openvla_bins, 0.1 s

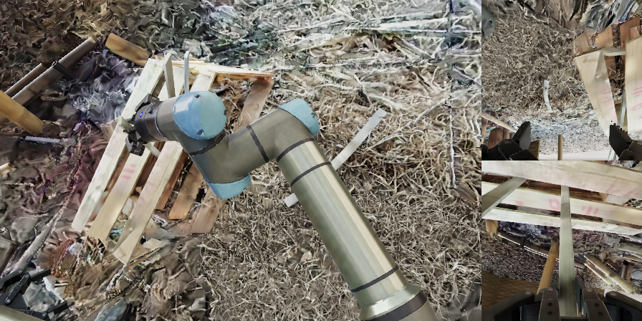R -252 -76 759, -63 -1 78, -24 95 -18, 21. L -399 276 727, 72 -29 63, -64 -62 45, 88. Camera 1124, -25 -39 -89

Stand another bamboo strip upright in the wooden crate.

130 129 148 125 125 129 0 128 128 128 128 128 128 255
